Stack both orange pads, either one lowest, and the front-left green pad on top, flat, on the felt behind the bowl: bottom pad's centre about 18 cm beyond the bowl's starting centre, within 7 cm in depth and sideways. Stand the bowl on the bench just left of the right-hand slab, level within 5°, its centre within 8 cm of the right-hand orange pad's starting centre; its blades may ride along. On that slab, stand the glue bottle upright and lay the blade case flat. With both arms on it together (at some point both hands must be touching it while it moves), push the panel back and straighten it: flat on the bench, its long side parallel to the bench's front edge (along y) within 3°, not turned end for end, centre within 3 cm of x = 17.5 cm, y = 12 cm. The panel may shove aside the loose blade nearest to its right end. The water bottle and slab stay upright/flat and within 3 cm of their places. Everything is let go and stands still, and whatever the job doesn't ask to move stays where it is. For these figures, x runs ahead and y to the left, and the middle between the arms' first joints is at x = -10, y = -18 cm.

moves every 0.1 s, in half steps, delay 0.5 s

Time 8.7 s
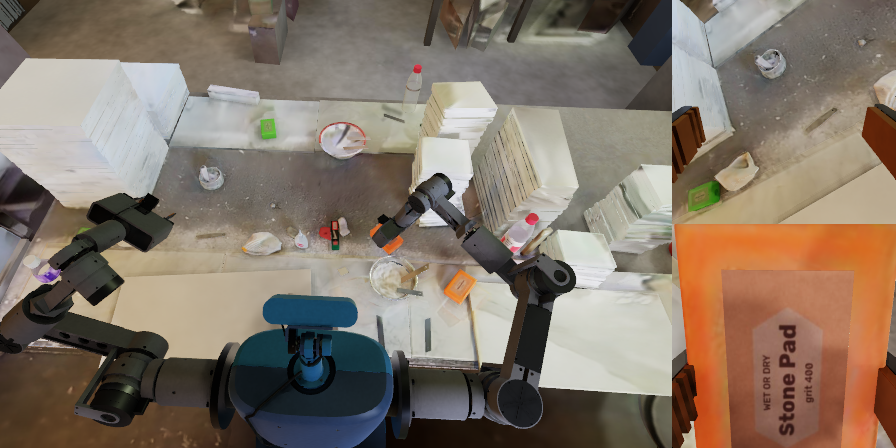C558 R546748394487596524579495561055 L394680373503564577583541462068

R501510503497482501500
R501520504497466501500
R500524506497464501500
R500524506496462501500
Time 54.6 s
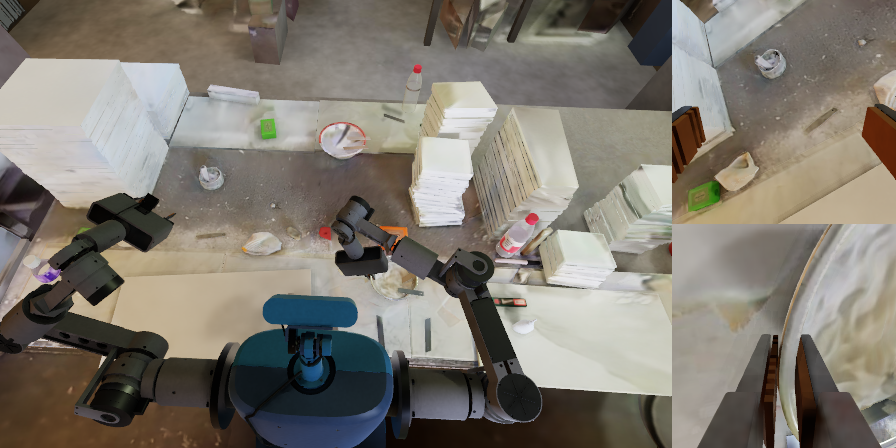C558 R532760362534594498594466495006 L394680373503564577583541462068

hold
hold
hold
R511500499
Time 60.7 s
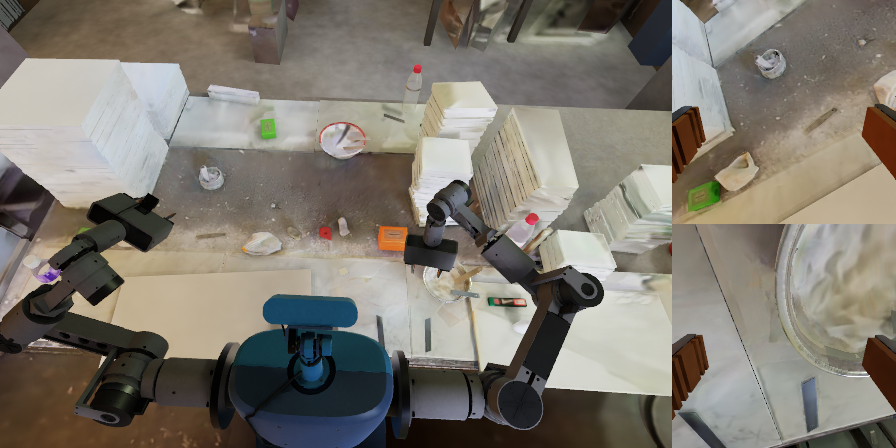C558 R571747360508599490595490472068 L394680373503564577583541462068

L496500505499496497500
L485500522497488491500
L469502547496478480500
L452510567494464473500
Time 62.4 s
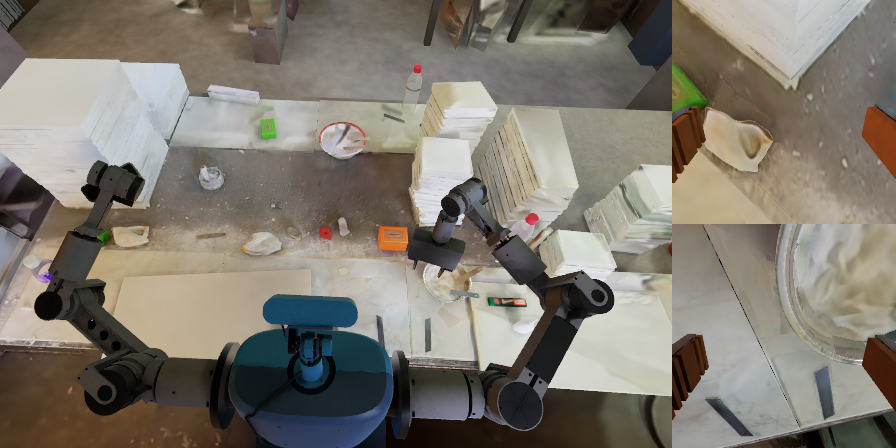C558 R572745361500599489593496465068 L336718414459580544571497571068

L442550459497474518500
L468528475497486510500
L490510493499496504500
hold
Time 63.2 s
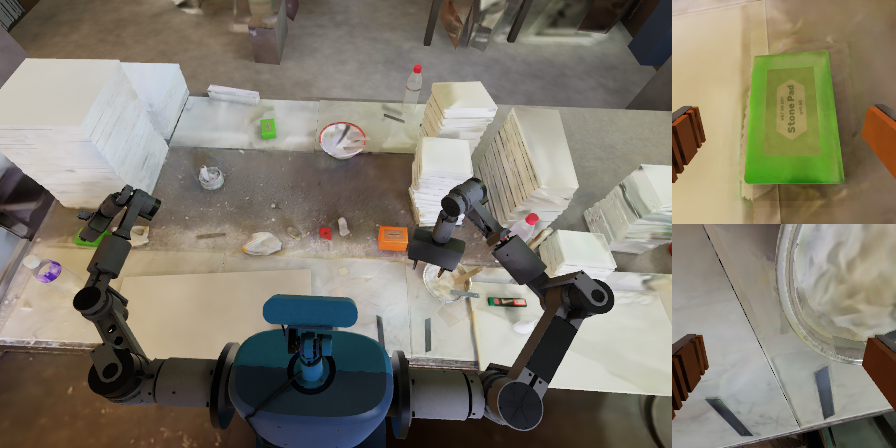C558 R572745361500599489593496465068 L297754400427568501511511599068

L485512502
L483514501
L483514501
L483514501
L484514503
L482514503
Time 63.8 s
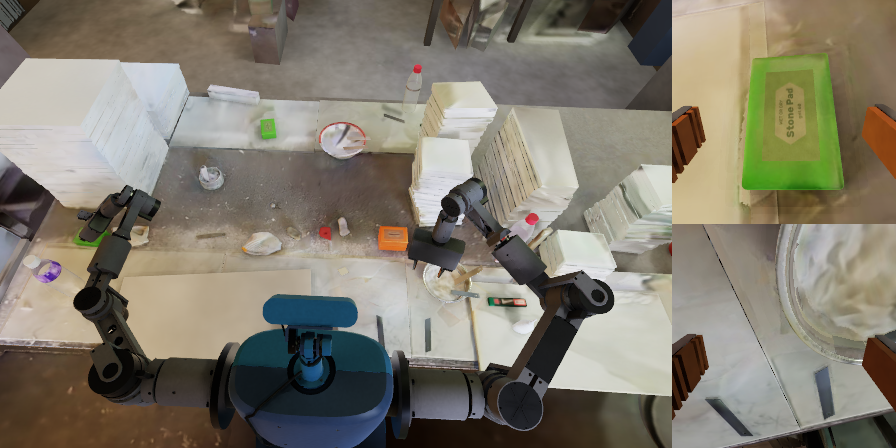C558 R572745361500599489593496465068 L296755400427568501511511599068

L483514501499502502500
L491518501
L498524499
L500528500
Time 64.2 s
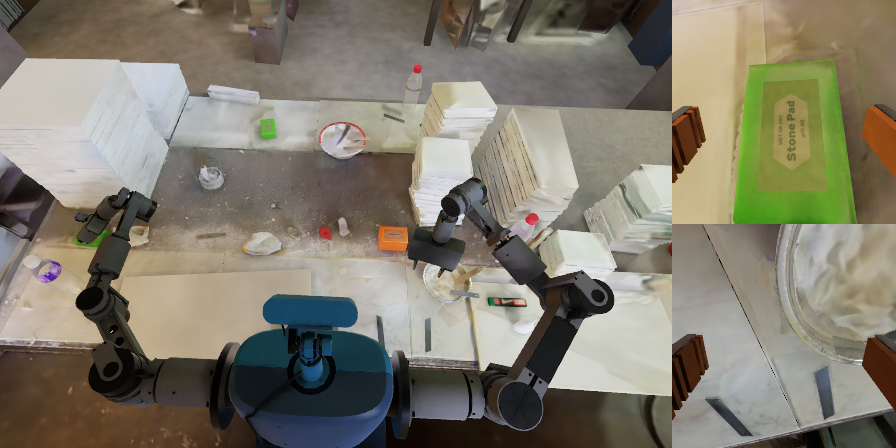C558 R572745361500599489593496465068 L292758401427568501511511599068

L500528500
L500520500
L500514500
L500506500500500500494
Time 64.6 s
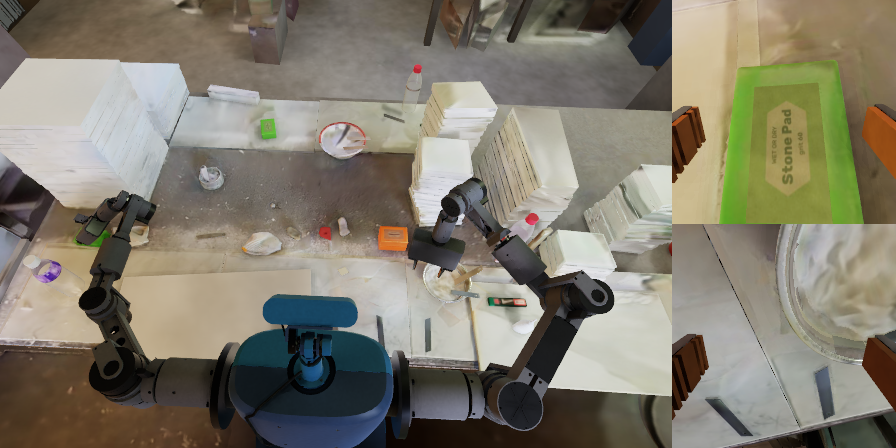C558 R572745361500599489593496465068 L289762401426567501512511599068

L500502500500500500494
L502500501500500500487
L502500501500500500487
L500500500500500500487
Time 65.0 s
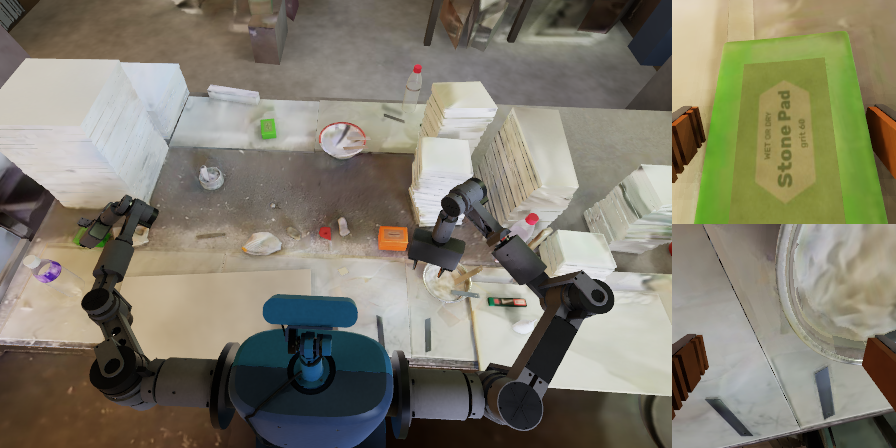C558 R572745361500599489593496465068 L289766401426567501512511599068

L500500500500500500487
L500500500500500500487
L500500500500500500494
L500500500500500500494
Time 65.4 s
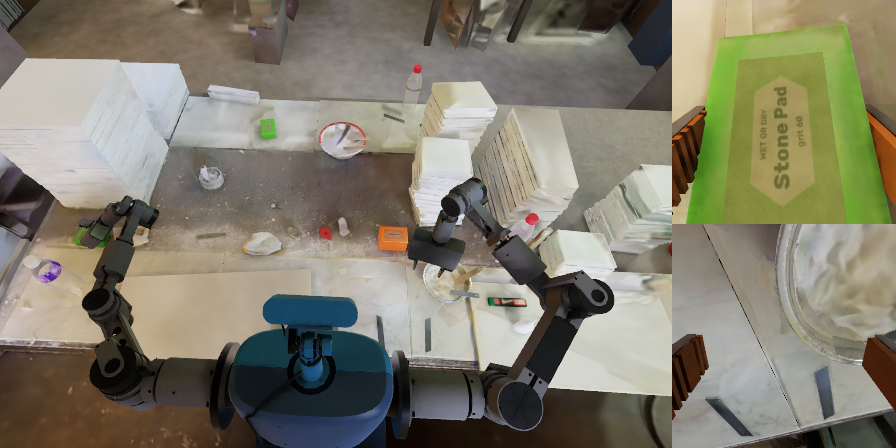C558 R572745361500599489593496465068 L289767401426567501512511599056

L500488500500500500494
L500478500500500500504
L500472500
L500472500
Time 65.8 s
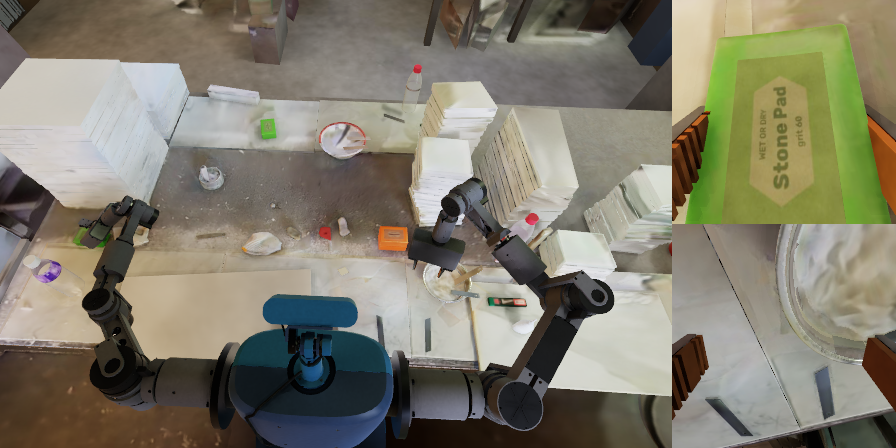C558 R572745361500599489593496465068 L289767401426567501512511599054

L500472500
L498472499
L499474496
L502474494502502501500
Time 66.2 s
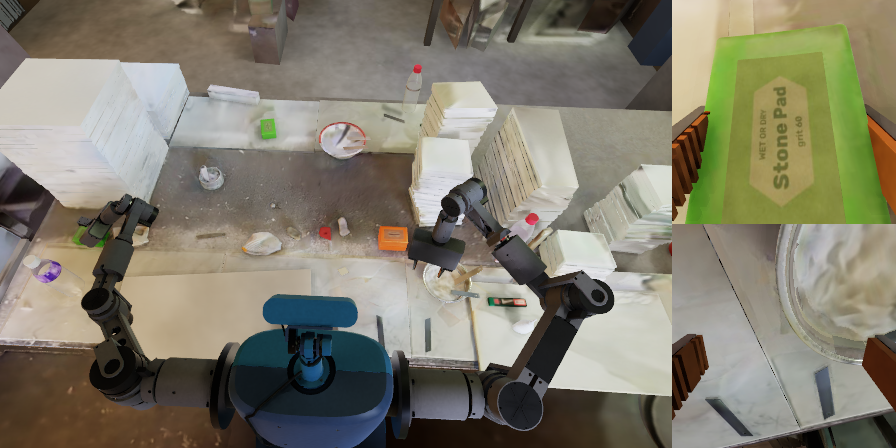C558 R572745361500599489593496465068 L290764401426567501512511599054

L500474492
L499474491502502501500
L499484496
L499496497
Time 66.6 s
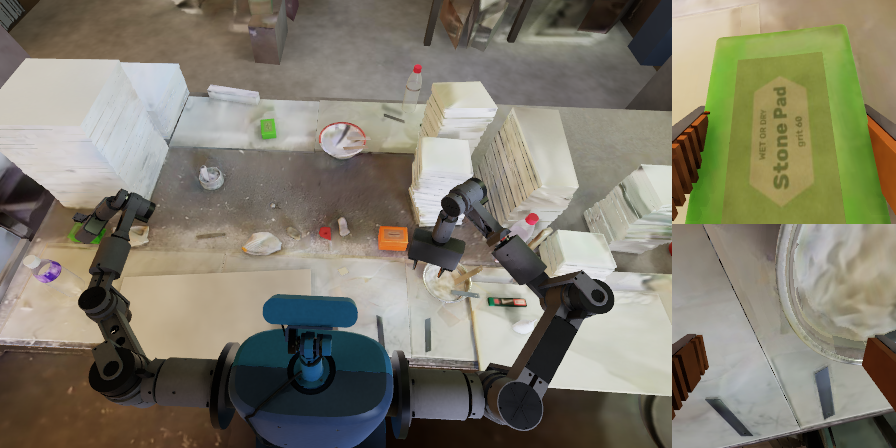C558 R572745361500599489593496465068 L290759401426567501512511599054

hold
hold
L563476532503508499500
L702416584506526495500
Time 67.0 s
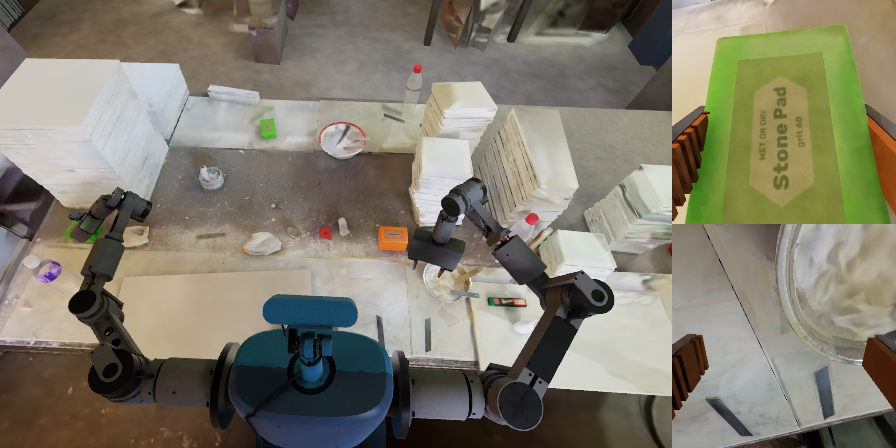C558 R572745361500599489593496465068 L290754400426567503514510599054

L797360595509542499500
L684406549506528500500
L603442513503516503500
L556468503501508503500
L523488505
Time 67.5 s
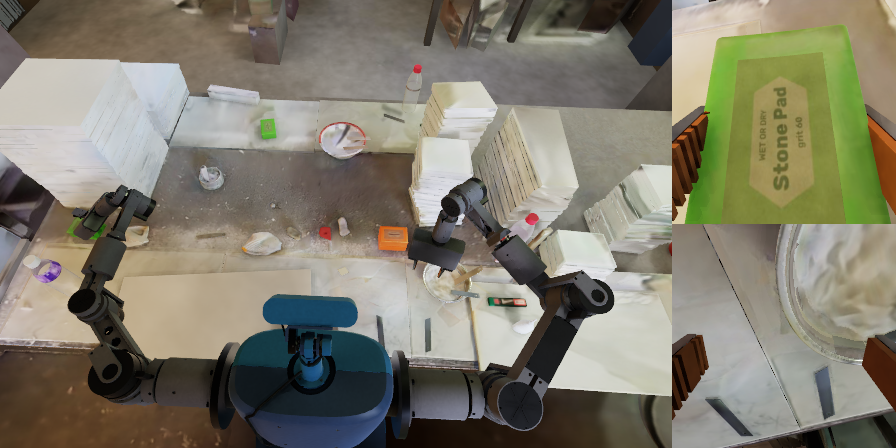C558 R572745361500599489593496465068 L301748404427567507518509598054

hold
hold
hold
L538506520497514501500
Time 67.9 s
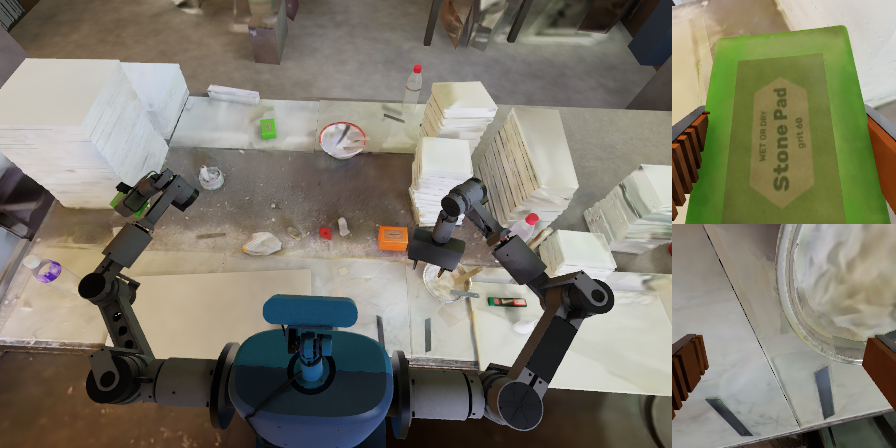C558 R572745361500599489593496465068 L338730414429566523536505593054

L646524569492556504500
L795550601486608506500
L712536560491574503500
L788552524488592505500
L720540513490572505500
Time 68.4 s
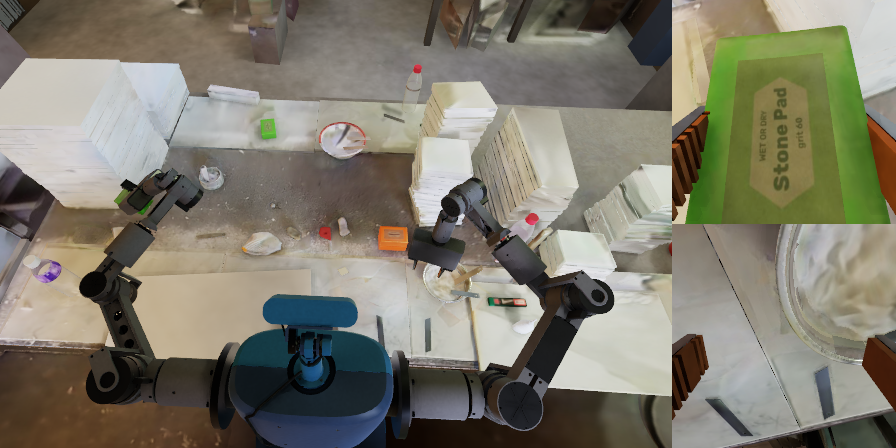C558 R572745361500599489593496465068 L340730415429566525538505592054

L832562449489606503500
L743544453492578504500
L835558362491608501500
L736540390493580502500
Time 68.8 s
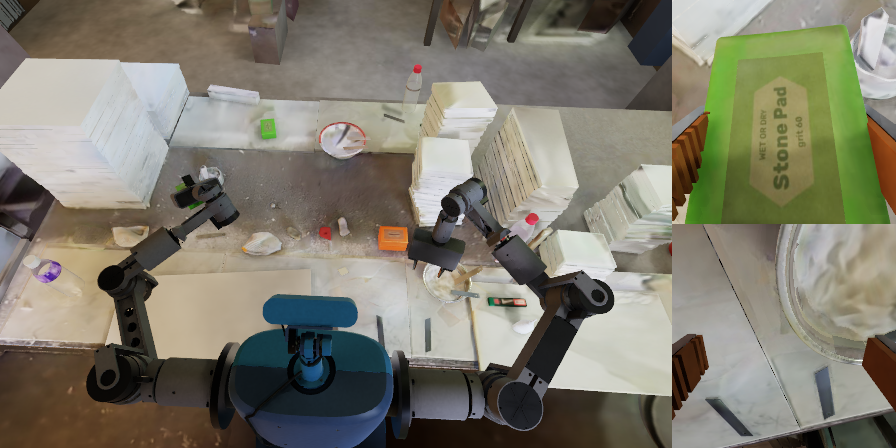C558 R572745361500599489593496465068 L388738429452568556583514554054

L787544293492604498500
L695528347496574499500
L700524278493584496500
L702516224496600492500
